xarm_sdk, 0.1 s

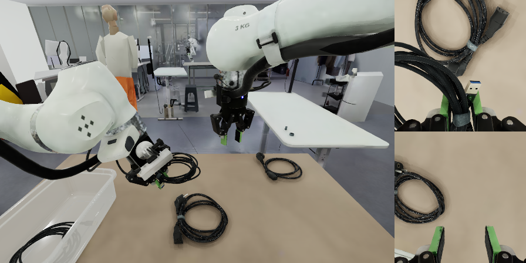R 535 -137 233, -1 0 -100, 41 -91 0, 44. L 443 71 151, 16 -35 -92, -63 68 -37, 20. Camera 25 -32 507, 90 0 -43, 0 -100 0
right.set_servo_cartesian([535.0, -137.2, 233.5, 180.0, 0.4, 24.4])
right.set_gripper_position(451)
left.set_servo_cartesian([443.0, 70.5, 151.4, -158.2, -6.6, -139.7])
left.set_gripper_position(207)

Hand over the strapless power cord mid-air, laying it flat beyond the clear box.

right.set_servo_cartesian([550.2, -165.5, 220.8, 179.8, 0.1, 22.5])
right.set_gripper_position(566)
left.set_servo_cartesian([439.4, 95.2, 152.4, -159.6, -6.7, -136.1])
left.set_gripper_position(4)
